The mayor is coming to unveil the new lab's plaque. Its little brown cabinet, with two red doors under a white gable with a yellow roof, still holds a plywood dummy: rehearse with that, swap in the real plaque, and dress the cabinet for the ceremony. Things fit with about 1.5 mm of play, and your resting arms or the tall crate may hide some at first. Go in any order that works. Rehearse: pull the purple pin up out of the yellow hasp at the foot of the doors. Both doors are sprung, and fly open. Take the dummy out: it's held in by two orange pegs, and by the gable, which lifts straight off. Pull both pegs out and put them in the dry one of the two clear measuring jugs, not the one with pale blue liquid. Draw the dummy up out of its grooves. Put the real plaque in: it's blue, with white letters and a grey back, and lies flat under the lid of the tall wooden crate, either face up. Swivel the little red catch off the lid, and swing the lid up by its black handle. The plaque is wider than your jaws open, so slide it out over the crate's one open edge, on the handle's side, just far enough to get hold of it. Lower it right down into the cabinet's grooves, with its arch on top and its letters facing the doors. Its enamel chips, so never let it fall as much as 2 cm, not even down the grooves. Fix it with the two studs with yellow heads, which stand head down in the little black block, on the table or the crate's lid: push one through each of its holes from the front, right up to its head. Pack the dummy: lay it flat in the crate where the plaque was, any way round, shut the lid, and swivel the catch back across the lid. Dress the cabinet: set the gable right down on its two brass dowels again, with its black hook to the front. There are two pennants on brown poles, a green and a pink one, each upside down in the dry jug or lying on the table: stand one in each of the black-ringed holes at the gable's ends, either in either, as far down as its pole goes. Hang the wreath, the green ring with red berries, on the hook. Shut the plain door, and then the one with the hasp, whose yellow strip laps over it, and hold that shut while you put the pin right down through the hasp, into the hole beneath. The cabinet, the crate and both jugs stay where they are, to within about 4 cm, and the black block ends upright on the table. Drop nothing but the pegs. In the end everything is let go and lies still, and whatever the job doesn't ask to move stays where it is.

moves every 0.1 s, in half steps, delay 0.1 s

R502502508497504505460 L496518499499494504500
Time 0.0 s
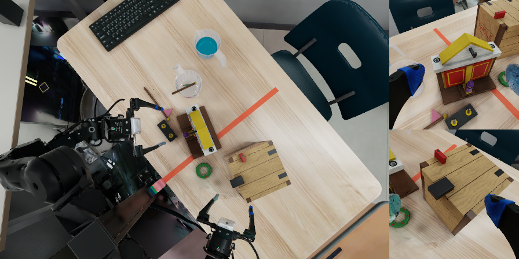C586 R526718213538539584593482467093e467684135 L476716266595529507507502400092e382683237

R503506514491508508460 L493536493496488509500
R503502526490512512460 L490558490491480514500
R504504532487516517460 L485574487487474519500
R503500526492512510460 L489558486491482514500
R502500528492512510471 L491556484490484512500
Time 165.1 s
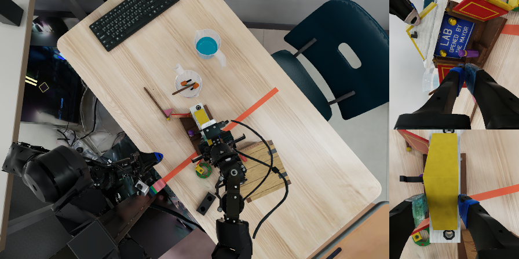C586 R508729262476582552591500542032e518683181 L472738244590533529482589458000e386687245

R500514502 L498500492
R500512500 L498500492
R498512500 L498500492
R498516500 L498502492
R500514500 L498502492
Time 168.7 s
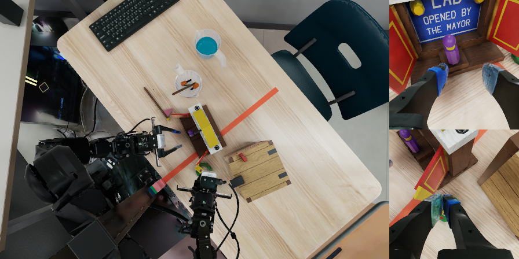C586 R507744234512572568598504479000e506684148 L486755258593534511511501401039e400698247

R508526511501512504500 L507496517
R506522511503508504500e484522511 L507498515
R504520507501506504500 L505498517
R505514507500506502500 L507498517
R506510511502506502500 L504498511
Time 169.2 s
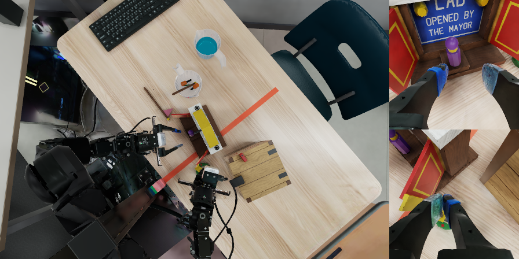C586 R508749236514572568596507472000e503689151 L487754259593533512513500401039e401698247

R508510509 L501500506
R507512507500506502500
R507510507
R505504505
R504500501
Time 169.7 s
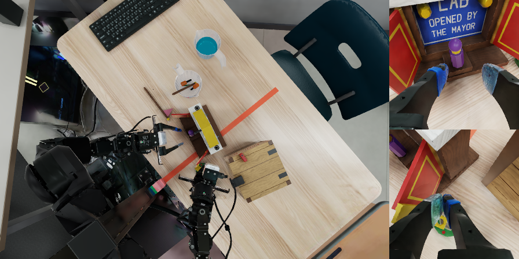C586 R508752237516572568595508470000e502691153 L488754260593534513513500401039e401699247

R504498501
R505496503
R502498502
R502498502
R502498502
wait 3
L516514509
L530528518500496500500
L542526516
L544520506
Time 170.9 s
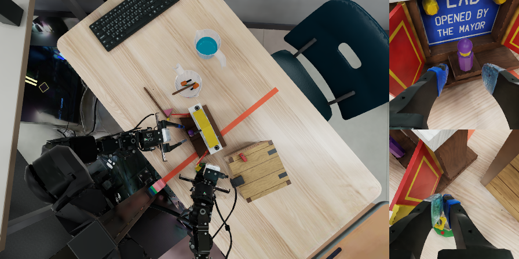C586 R508752237516572568595508469000e502691153 L491758263593534516516501401039e405701247

L528510498500502498461
L509504496500502500461
L497504495500502502476
L496504501500500502482
L496504501500500502482
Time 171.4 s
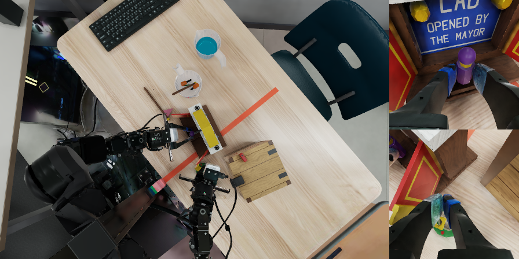C586 R508752238516572568595508469000e502691153 L496759263594533514515499401019e410703247

L496504501500500502482
L498486500
L498468500
L494450499
L487444498501502496490
L464452491502510498490
